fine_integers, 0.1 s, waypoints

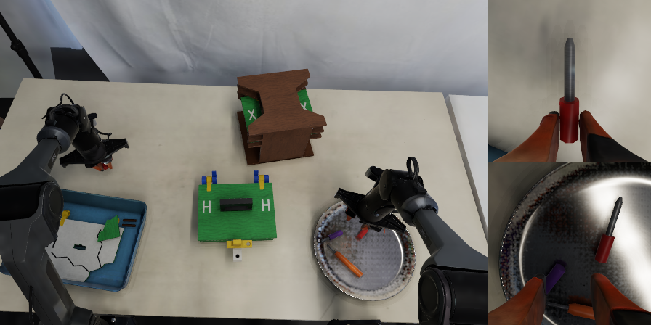R 275 -303 84, 3 3 -100, -51 -86 -4, 34. L 412 359 58, 1 0 -100, 39 -92 0, 12. Camera 7 -12 878, 46 -1 -89, 3 -100 2
27475,-30289,8419,-29942,8224,-264,3444,41210,35859,5803,30772,6318,101,1234

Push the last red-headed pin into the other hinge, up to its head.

26582,-31570,7839,-29614,9996,-220,3632,41180,35913,5814,30800,6170,247,0
